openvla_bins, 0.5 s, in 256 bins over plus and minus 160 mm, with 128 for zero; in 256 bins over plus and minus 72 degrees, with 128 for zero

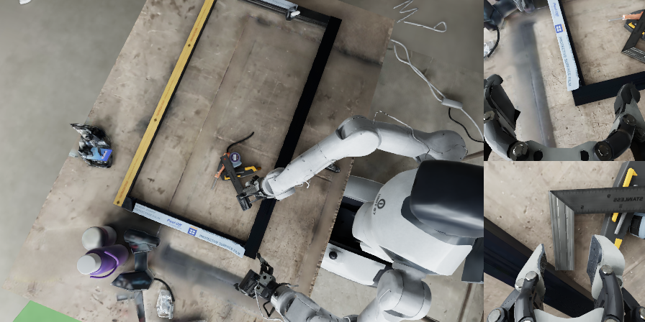R 49 121 1385, -39 17 91, -45 -89 -2, 51. L 14 385 1141, -69 -34 64, 56 -81 18, 120. Camera 1451, 0 -18 -98

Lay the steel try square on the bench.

127 130 158 128 128 128 107 128 128 128 128 128 128 255
